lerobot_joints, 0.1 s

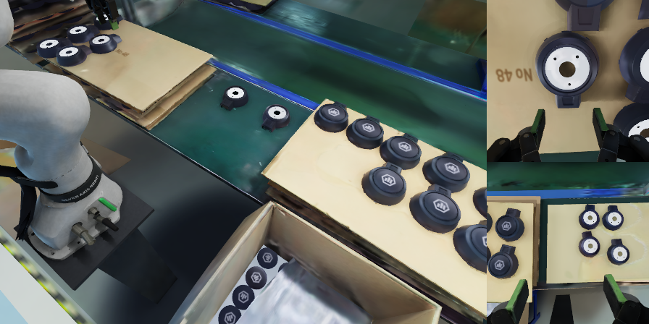R joints -2 -64 -6 -161 -3 127 -5, 350 -523 391, 49 -1 -87, 2 -100 2, 91. L joints 33 24 11 -105 -6 128 -131, 465 916 153, 0 0 -100, -1 100 0, 63. Camera -44 -21 626, 49 32 -81, 57 -82 2
{"right_j1.pos": -2.3, "right_j2.pos": -63.7, "right_j3.pos": -6.5, "right_j4.pos": -161.0, "right_j5.pos": -3.5, "right_j6.pos": 126.9, "right_j7.pos": -5.2, "right_grip.pos": 100, "left_j1.pos": 33.0, "left_j2.pos": 23.5, "left_j3.pos": 11.2, "left_j4.pos": -104.8, "left_j5.pos": -5.6, "left_j6.pos": 127.5, "left_j7.pos": -131.5, "left_grip.pos": 70}

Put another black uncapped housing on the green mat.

{"right_j1.pos": -2.3, "right_j2.pos": -63.7, "right_j3.pos": -6.5, "right_j4.pos": -161.0, "right_j5.pos": -3.5, "right_j6.pos": 126.9, "right_j7.pos": -5.2, "right_grip.pos": 100, "left_j1.pos": 32.9, "left_j2.pos": 25.1, "left_j3.pos": 11.0, "left_j4.pos": -105.2, "left_j5.pos": -6.1, "left_j6.pos": 129.5, "left_j7.pos": -131.1, "left_grip.pos": 70}
